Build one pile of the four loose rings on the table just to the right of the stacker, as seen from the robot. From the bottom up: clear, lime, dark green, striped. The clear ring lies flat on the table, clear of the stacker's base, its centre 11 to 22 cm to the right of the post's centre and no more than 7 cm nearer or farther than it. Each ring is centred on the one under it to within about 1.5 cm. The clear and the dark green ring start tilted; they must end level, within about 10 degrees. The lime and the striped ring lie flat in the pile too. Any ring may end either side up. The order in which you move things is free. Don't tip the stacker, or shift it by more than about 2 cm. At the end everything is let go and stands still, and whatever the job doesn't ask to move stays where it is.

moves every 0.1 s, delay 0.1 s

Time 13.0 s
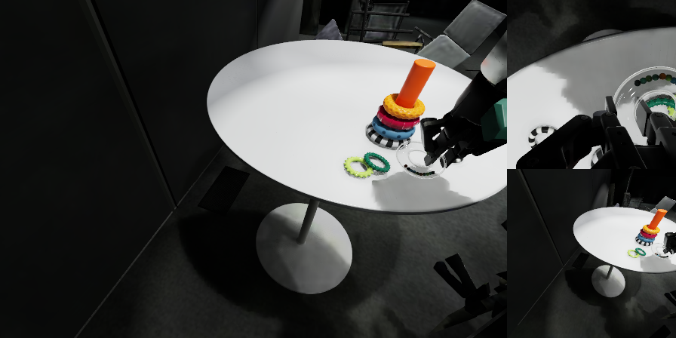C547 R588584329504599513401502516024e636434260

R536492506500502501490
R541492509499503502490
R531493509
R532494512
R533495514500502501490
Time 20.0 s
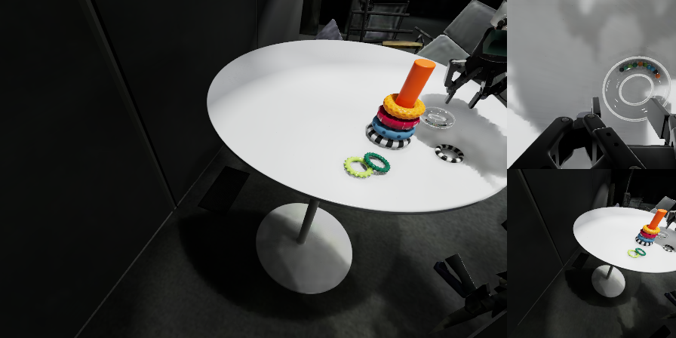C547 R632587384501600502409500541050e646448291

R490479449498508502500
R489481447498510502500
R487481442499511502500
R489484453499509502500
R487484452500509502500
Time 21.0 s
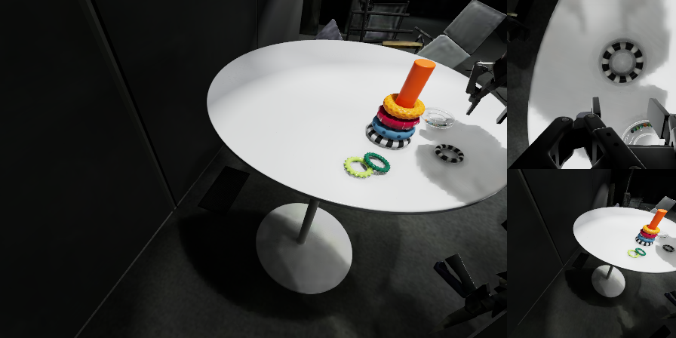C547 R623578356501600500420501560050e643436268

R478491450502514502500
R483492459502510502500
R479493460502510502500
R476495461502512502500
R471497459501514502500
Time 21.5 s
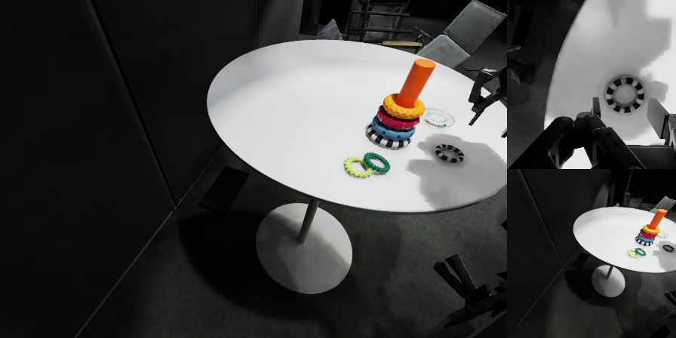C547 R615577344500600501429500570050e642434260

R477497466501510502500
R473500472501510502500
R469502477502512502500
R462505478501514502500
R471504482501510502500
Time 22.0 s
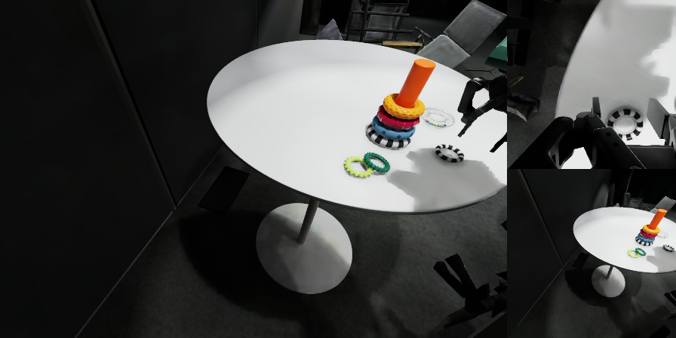C547 R603578335500600502440498580050e640433256

R469508489500510502500
R467512497500511502500
R460515501500512501500
R467513503500508501500
R465514509499508501500
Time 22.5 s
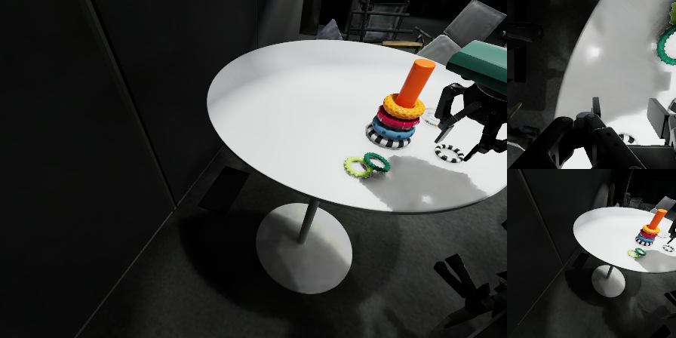C547 R592580333499600503449497586050e637434259

R464515515499509501500
R462516519499509501500
R468514515499507501500
R471515515499506501500
R476514515499505501500
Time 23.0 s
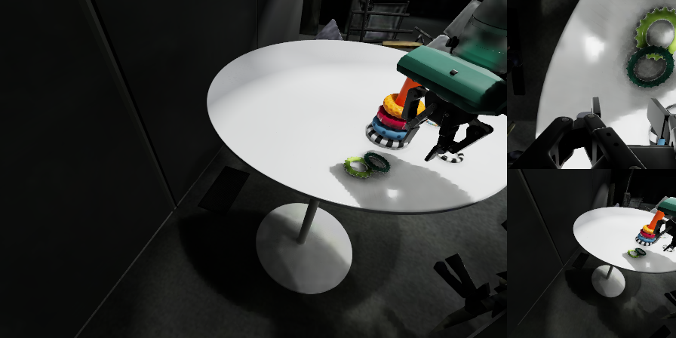C547 R579585338499600503459497591050e633438270

R479512516499505501500
R482511514499504500500
R486509511500503500500
R489509508
R492509506
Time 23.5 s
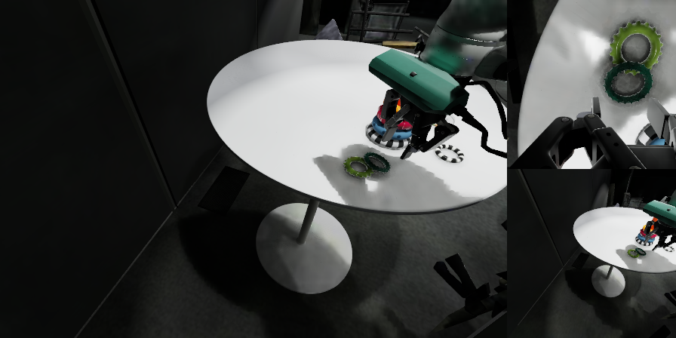C547 R573588343499600504463496593050e630442277

R494508505
R494509505499501500500
R494509505
R494508505
R496506504
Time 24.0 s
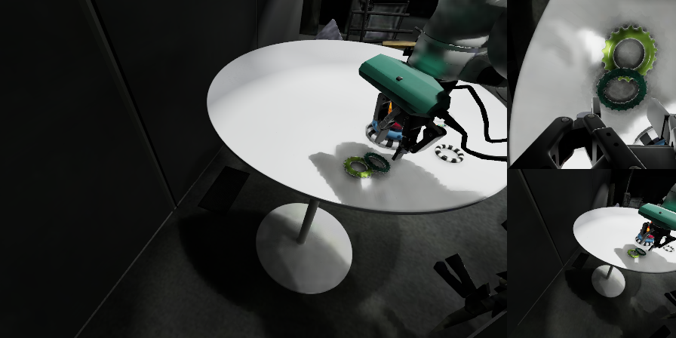C547 R571590345499600503464497593050e629443280

R497504502
R498502501
hold
hold
hold
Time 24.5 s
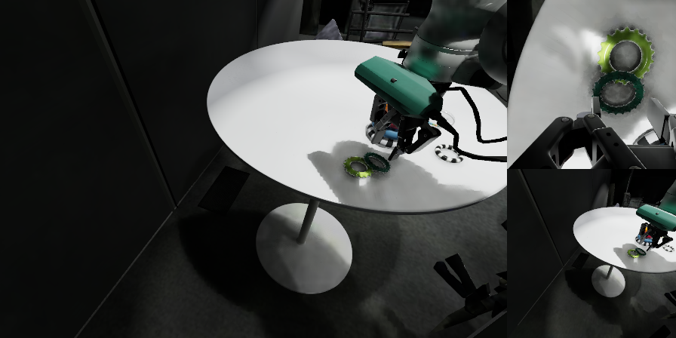C547 R570591346499600503464497593050e628445281

hold
R500510500501501500533
R500517501501501501533
R500522501501501501531
R500519500501500501521
R500516501501500501512
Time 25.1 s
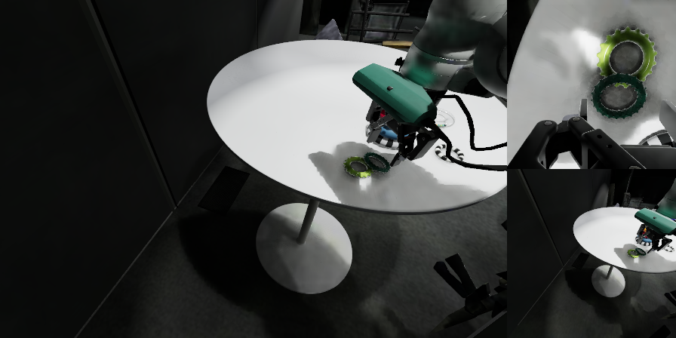C547 R571596346499600504465496594081e626446283

R499513501
R499510501
R498510501
R498509502
R498510502
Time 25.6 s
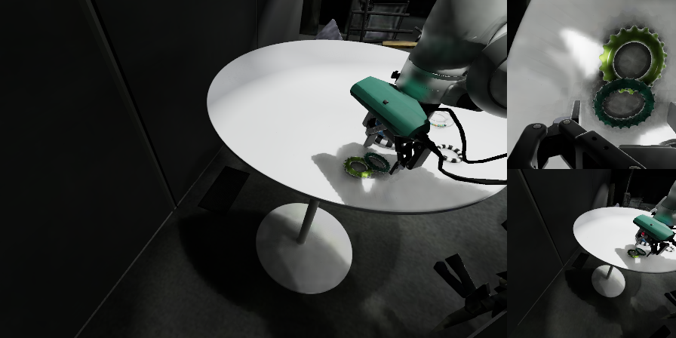C547 R571601346498600504465495594083e625449286

R499509502
R499506501
R499504501
hold
hold
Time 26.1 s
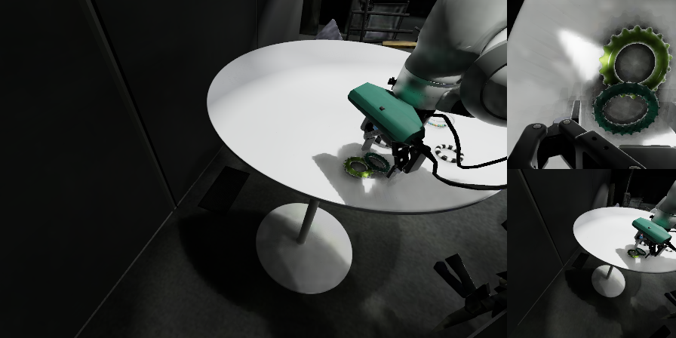C547 R571603346498600504465495594083e624450288

hold
hold
hold
hold
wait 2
R500500499500500500460
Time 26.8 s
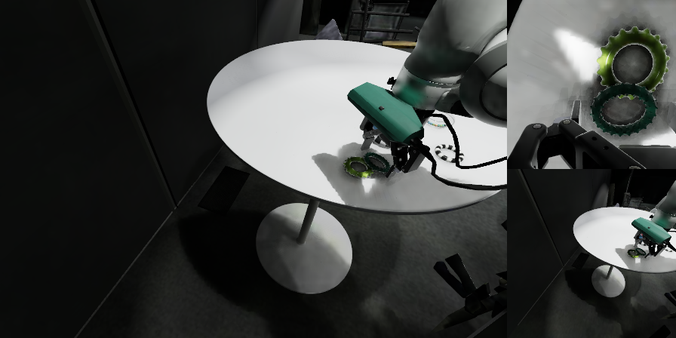C547 R570603346498600505465495594083e624450288

R500500499500500500460
R500499499500500500460
R501499499500500500460
R501500500500500500460
R501500499500500500460
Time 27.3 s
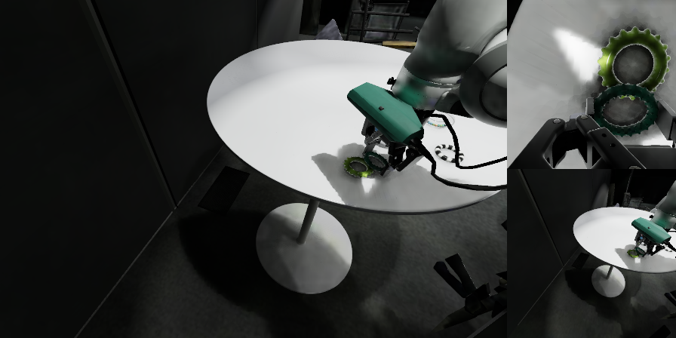C547 R570603346498600505465495594061e623450287

R501500499500500500460
R501500499
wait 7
R501493499500500499490
R501486498500500498490
R508481490500500493490
R514477482500500489490
R514478482500500490490
R515485480500500491490
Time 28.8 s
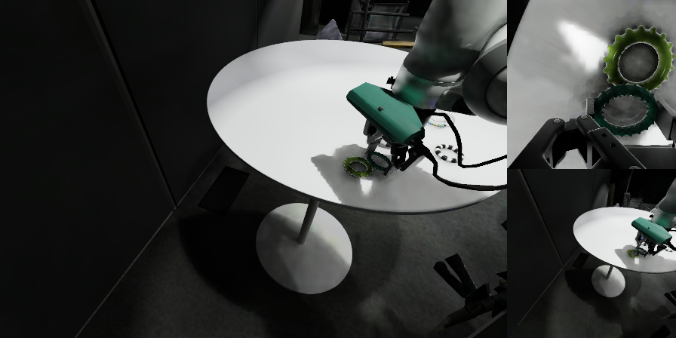C547 R571601344504600505465497593061e623449285

R518492480500500492490
R519497481500500492490
R518499483500500493490
R514497487500501494490
R510497492500501496490
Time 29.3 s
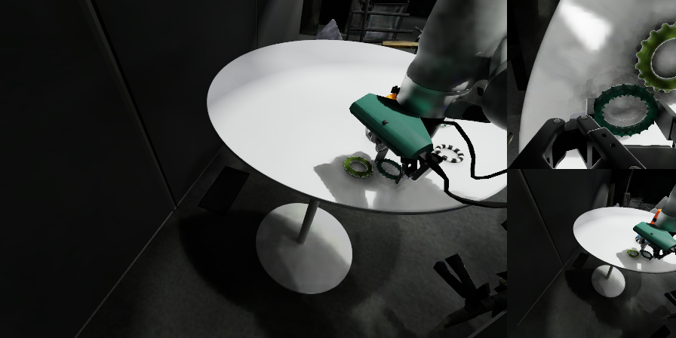C547 R575602338511599505464499593061e622447282

R508498495500500497490
R507499497
R506502498
R504504498
R502504498
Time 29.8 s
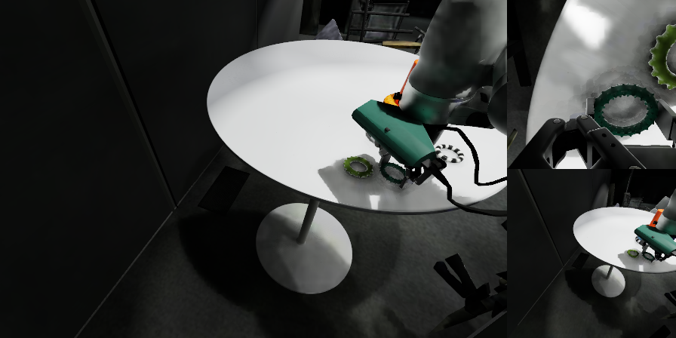C547 R577603337513599506464499593061e621447281

R501503498
hold
hold
hold
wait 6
R500498501500500500522
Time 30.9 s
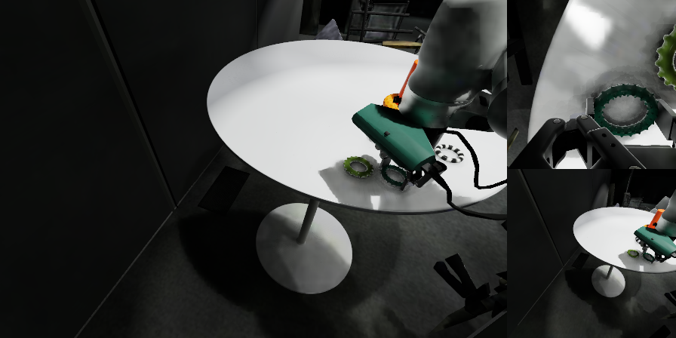C547 R577604336514599505464500593061e621448282

R500497501500500500522
R499491501500501500522
R499485501500501501515
R490480505499502503505
R482477507498503505500
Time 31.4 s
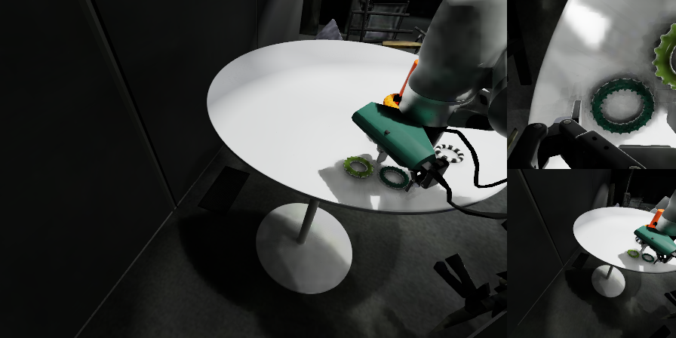C547 R577602337513599506465499594082e621447281

R471481510496504507500
R466487512495504508500
R467492513494503507500
R477498509494502505500
R481506507494501504500
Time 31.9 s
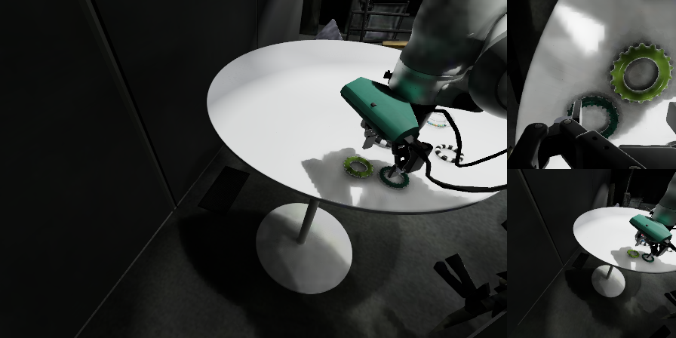C547 R566596342504600505470496595082e621447281

R484511505495501503500
R484513504495501503500
R483512504495500503500
R486509504496500503500
R489509503496500502500
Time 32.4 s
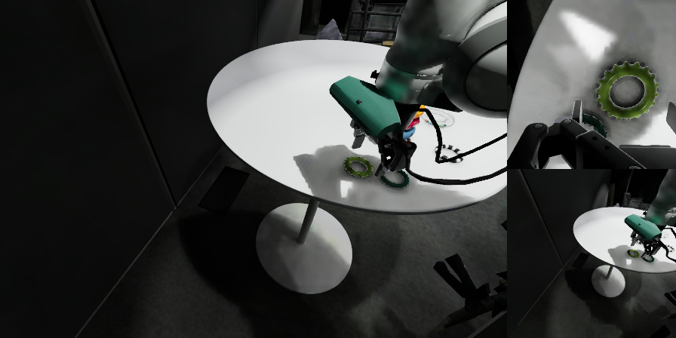C547 R562599344502600503471498596082e620450285

R492510502496500502500
R494511501497500502500
R494512501497500502500
R494512501497500502500
R495509501497500502500
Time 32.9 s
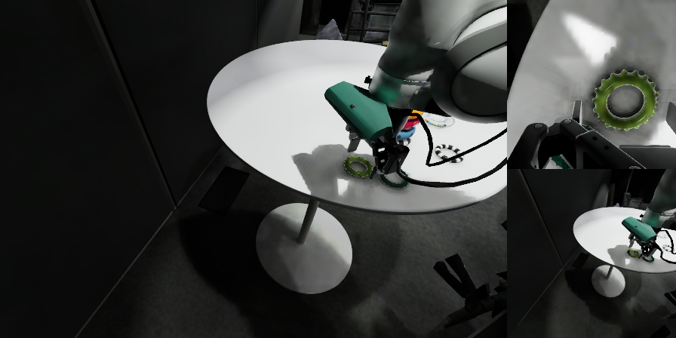C547 R561602344501600502471499596082e618452287

R495506502
R495503502
R496502502
R496501502
R496502501
R496502501
R496502501
R496502501
R496502501
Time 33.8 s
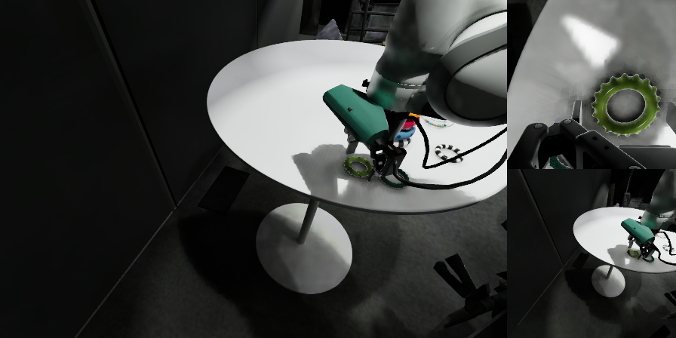C547 R560603344501600502472499596082e618453288

R497502501
R498502500
hold
hold
hold
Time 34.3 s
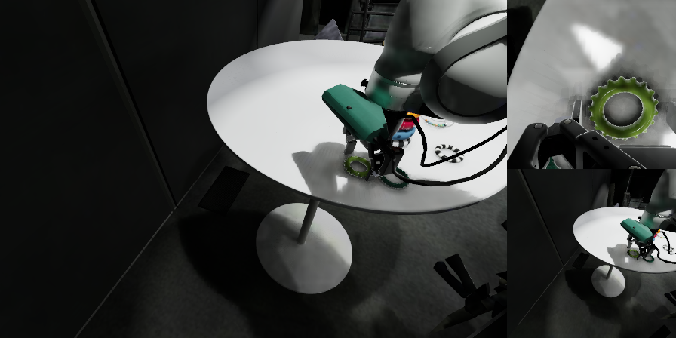C547 R560604344499600500472500596082e618454289

hold
hold
hold
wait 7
R501498500500500499460
R501498500500500499460
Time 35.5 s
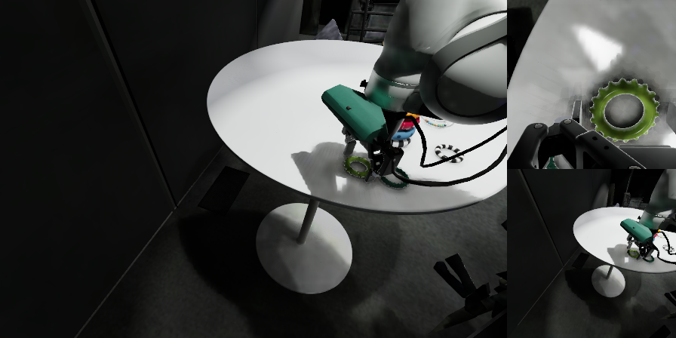C547 R559604344499600499471500596081e618454289

R500498500501500499460
R500499500501500500460
R500499500501500500460
R500499500501500500460
R500499500501500500460
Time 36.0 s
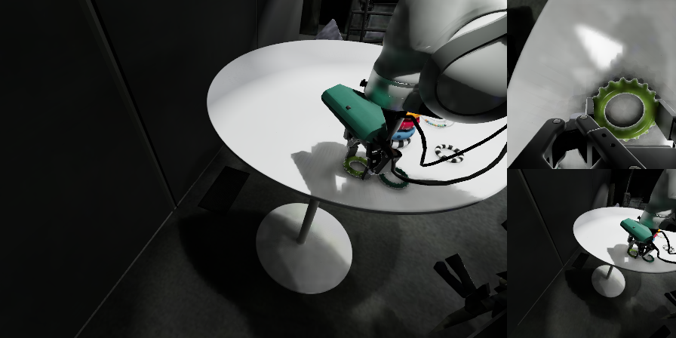C547 R560604344500600499471501596061e618454289

hold
hold
hold
hold
hold
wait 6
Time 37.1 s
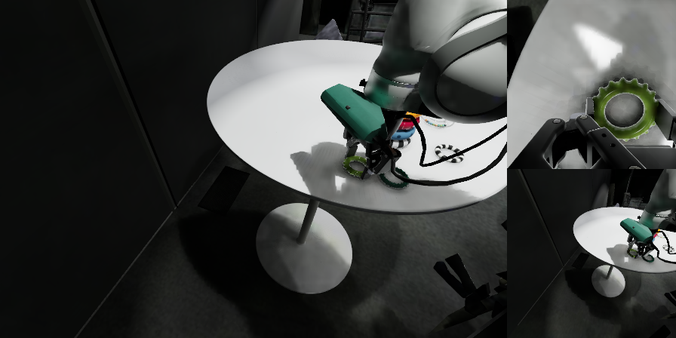C547 R559604344500600500471500596061e618453288

R502500499
R502500499
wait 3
R501490499
R501481500
R506465496500496500490
R512453491499493499490
R524455483498490499490
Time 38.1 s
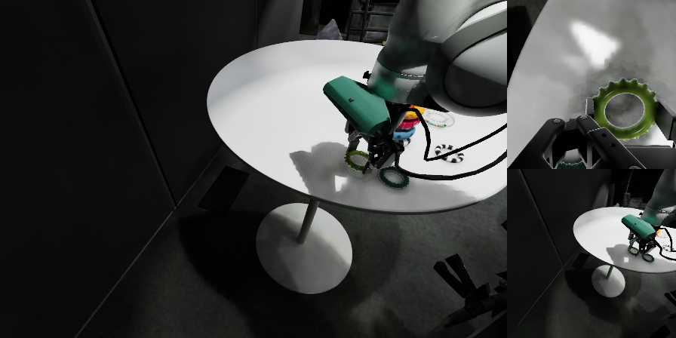C547 R560599345499600502470498595061e620451285

R535461477497489499490
R542469473497488500490
R534481478497491500490
R535485480497490500490
R536487481497488500490
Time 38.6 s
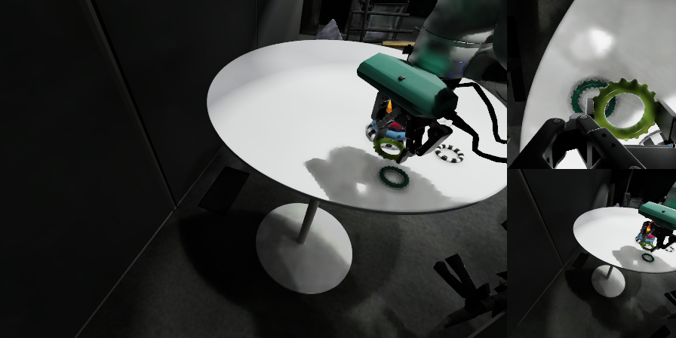C547 R571587340501600502459498591061e628441274

R541487482497487501490
R531489486498490501490
R533489489498489501490
R535489492499487502490
R541489493498485502490
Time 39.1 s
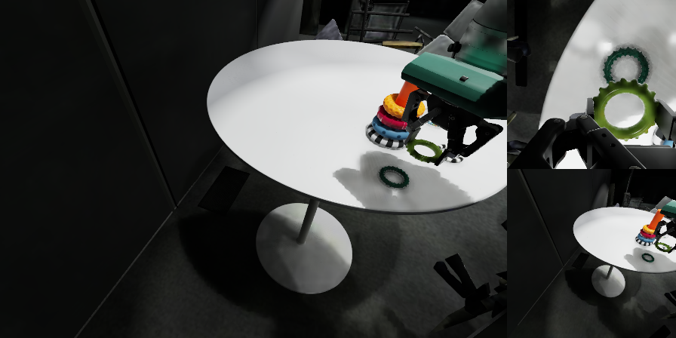C547 R585584335502600501447500585061e634436266

R531491496499489502490
R533491501499488502490
R535492504499487502490
R541492507499485502490
R531494507499488502490
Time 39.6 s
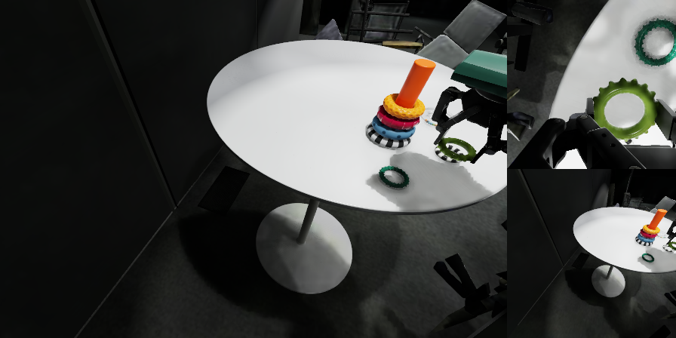C547 R598582334501600500436501577061e638434261

R531495512499488502490
R530496517499486502490
R535496522499484502490
R526497518499488502490
R524498524499488501490
